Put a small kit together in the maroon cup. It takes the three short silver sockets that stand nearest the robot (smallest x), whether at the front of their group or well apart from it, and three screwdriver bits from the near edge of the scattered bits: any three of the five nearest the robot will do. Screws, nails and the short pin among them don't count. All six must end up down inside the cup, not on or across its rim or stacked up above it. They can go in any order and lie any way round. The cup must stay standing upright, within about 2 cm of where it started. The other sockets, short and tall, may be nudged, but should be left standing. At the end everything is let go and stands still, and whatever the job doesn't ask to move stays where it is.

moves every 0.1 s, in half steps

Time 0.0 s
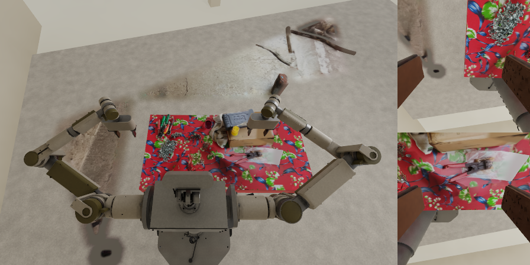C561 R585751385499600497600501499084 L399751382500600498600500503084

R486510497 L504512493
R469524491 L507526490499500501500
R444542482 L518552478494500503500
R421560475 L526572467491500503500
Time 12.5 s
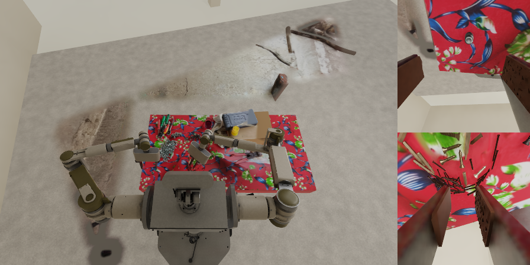C561 R490828362467587463575500434025 L421809354493596472600508502084

R499512496500500500484
R497524494500500500483
R496530493500500500494
R496530493
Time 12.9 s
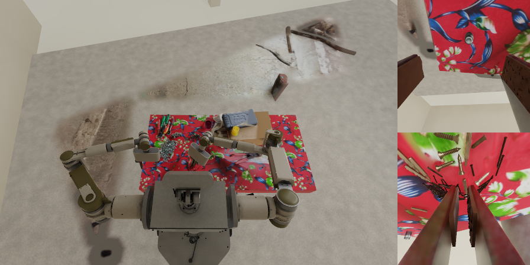C561 R489832362467587463575500434008 L421809354493596472600508502084

R497522494
R499512499
R500506500500500500492
R500502500500500500492
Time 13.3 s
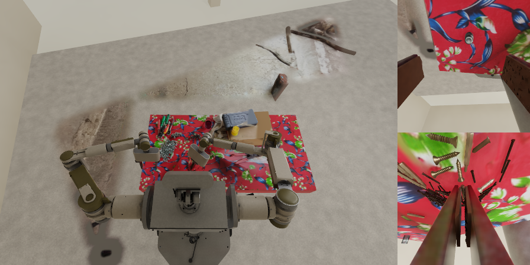C561 R489835361467587463575500434003 L421809354493596472600508502084

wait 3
R500490500
R500478500
R501470499
R500462500
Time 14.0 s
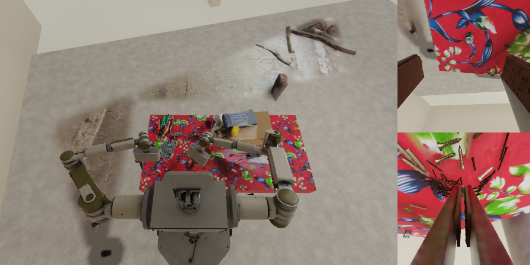C561 R488830361467587463575501434003 L421809354493596472600508502084

R500478503
R500494503
hold
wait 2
R500484500
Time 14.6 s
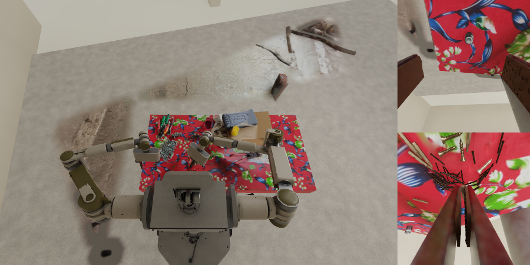C561 R488828361467587463575501434003 L421809354493596472600508502084

R500466500
R508458520506500497498
R515456539510500496498
R526468577513500493498
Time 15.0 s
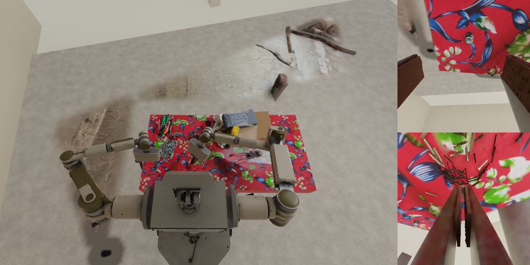C561 R491820367469589467575502434003 L421809354493596472600508502084

R538484607516502491498
R543490621520502489498
R546492624524502488498
R546492630526502487498
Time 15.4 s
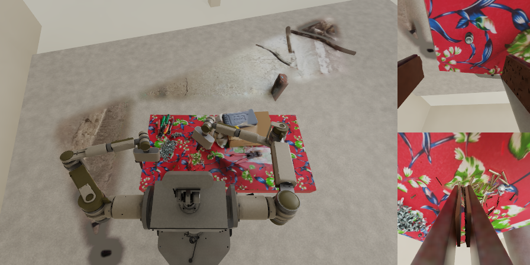C561 R501818393476595482574506433003 L421809354493596472600508502084

R547492629526502487498
R545492626526502487498
R546492624526502487498
R545492623524502488498
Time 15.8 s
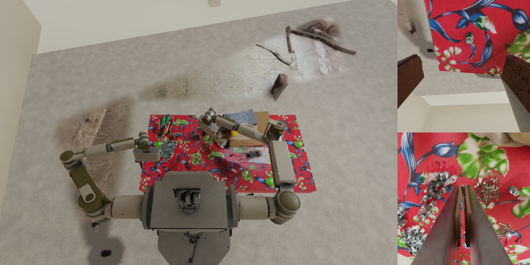C561 R512816421487599501575511434002 L421809354493596472600508502084

R545492626522502488498
R541494613516502491498
R537496603513502493498
R526504574510502496498
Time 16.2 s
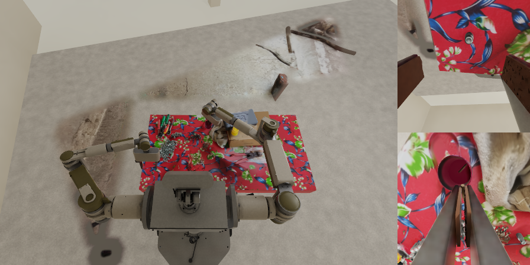C561 R520816442493599512575513435002 L421809354493596472600508502084

R514512544506502497498
R506514521
R500512508
R500508503
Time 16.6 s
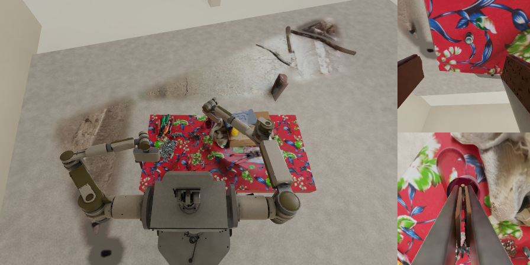C561 R522817449494599515574514435002 L421809354493596472600508502084

hold
hold
hold
R493510496
R489522491
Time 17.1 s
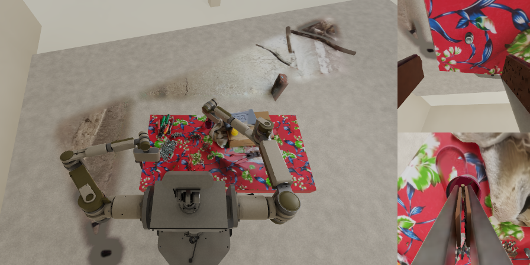C561 R521819449494599515575514435002 L421809354493596472600508502084

R492530497
R496536501
R497530503
R497524503
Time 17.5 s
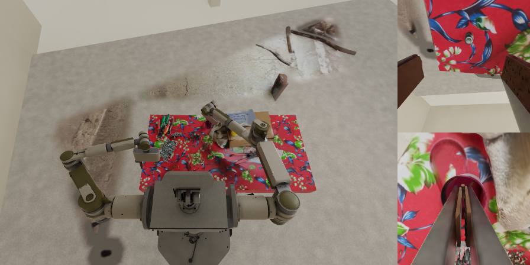C561 R520825449494599515574514435002 L421809354493596472600508502084

R497512500500500500514
R499504499500500500507
hold
hold
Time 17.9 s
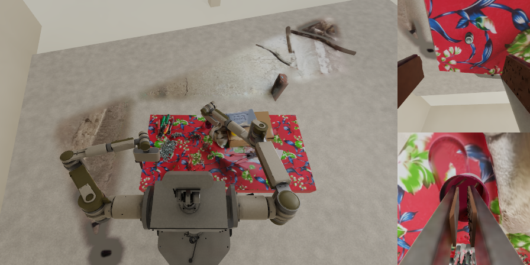C561 R520826449494599515575514435008 L421809354493596472600508502084

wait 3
R500490503
R501482504
R500468500
R500452500
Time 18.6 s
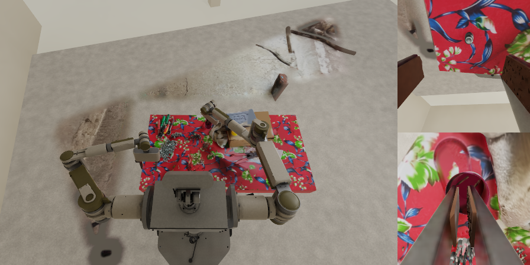C561 R519823449494599515575514435008 L421809354493596472600508502084

R488458476500498500500
R480468450499498499500
R468486417496496498500
R455498394497494500500
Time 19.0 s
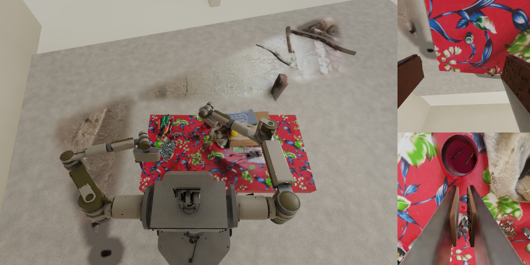C561 R513816436495599514576513436008 L421809354493596472600508502084

R452502383496492498518
R451504378496492498518
R451504378496494498505
R452506377494492497500
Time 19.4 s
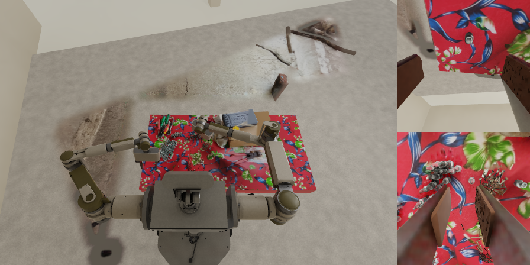C561 R503817410496599510579510439025 L421809354493596472600508502084

R450506377494492497500
R451504378496492498500
R447504377496492498500
R448506378494492497500
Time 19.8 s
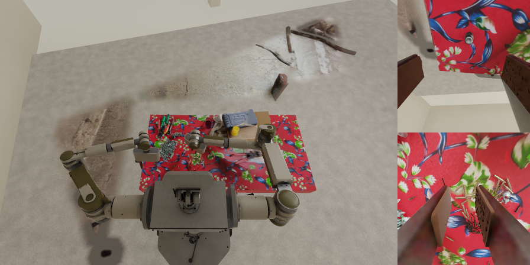C561 R493818384498600507582506443025 L421809354493596472600508502084

R447504374493492498500
R448504378494494500500
R447504374496492498500
R448504376496492498500
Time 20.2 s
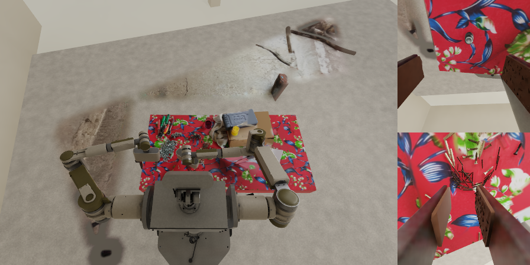C561 R484819361499600503584503446025 L421809354493596472600508502084

R445504373496494498500
R447506374496494498500
R459522396494494500500
R471536420
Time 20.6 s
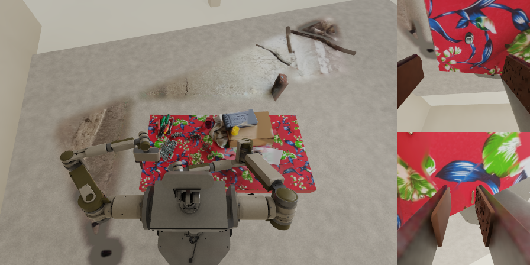C561 R473822335500600501586500450025 L421809354493596472600508502084

R486542450
R498540474
R503530486
R503518494
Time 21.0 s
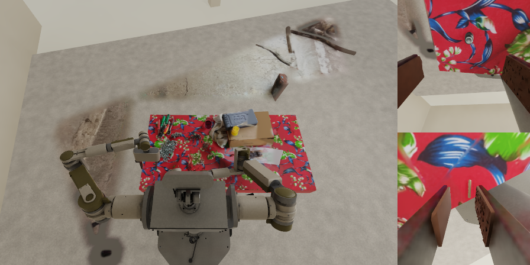C561 R472828330500600500587500450025 L421809354493596472600508502084

R501508499
hold
hold
hold
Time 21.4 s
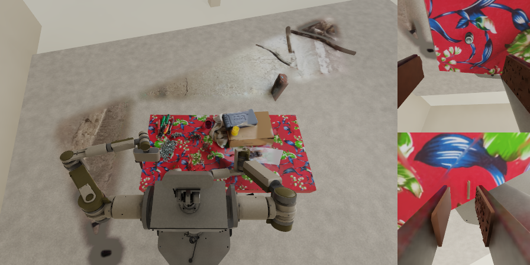C561 R472829330500600500587500450025 L421809354493596472600508502084

R503512497500500500487
R507524496500500500487
R507530493500500500495
R506530494
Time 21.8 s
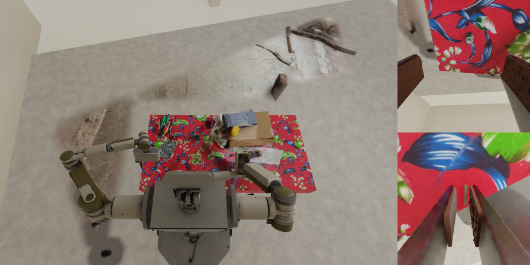C561 R473834329500600500587500450013 L421809354493596472600508502084

R504520496
R503514497
R500508497500500500487
R500502500500500500487
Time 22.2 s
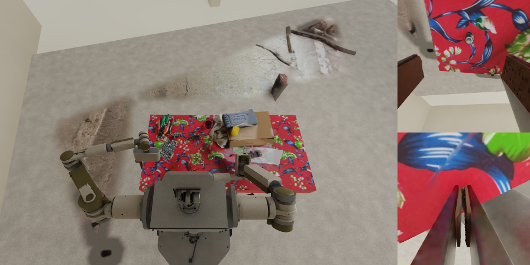C561 R474837329500600501587500450002 L421809354493596472600508502084

R500496503
R499494499
hold
R500484500
